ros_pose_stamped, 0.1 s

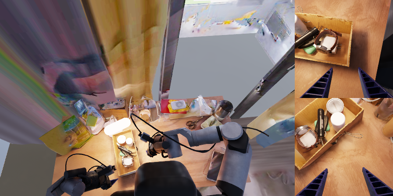R 345 -6 141, 25 42 -87, 86 -51 0, 70. L 205 201 111, 22 -61 -76, -94 -35 0, 52. Camera 52 11 1235, 49 -2 -87, -8 -100 -2
right_pose: {position: {x: 0.3451, y: -0.0056, z: 0.1405}, orientation: {x: -0.842, y: -0.477, z: -0.220, w: 0.124}}
right_gripper: {position: 0.0696}
left_pose: {position: {x: 0.2048, y: 0.2013, z: 0.1105}, orientation: {x: 0.769, y: -0.536, z: 0.285, w: 0.201}}
left_gripper: {position: 0.0517}

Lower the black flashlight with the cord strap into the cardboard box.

right_pose: {position: {x: 0.3443, y: -0.0106, z: 0.1427}, orientation: {x: -0.842, y: -0.477, z: -0.220, w: 0.124}}
right_gripper: {position: 0.0705}
left_pose: {position: {x: 0.2054, y: 0.2098, z: 0.1154}, orientation: {x: 0.781, y: -0.517, z: 0.294, w: 0.192}}
left_gripper: {position: 0.0700}
